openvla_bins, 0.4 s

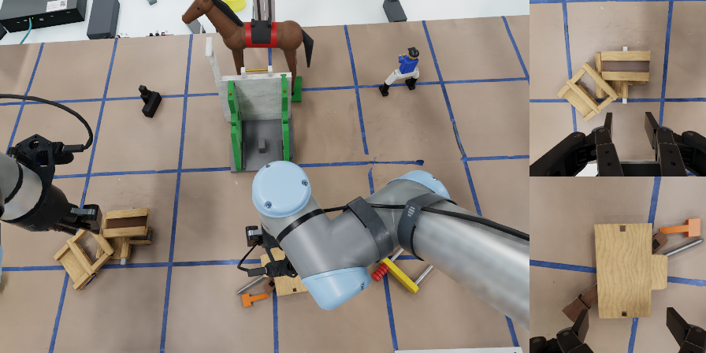R 43 134 722, 7 39 92, -99 17 1, 87. L -335 96 631, 5 40 91, 100 -5 -4, 39. Camera 791, -5 -40 -91

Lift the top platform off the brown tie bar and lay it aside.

129 131 136 128 128 128 255 128 128 128 128 128 128 115
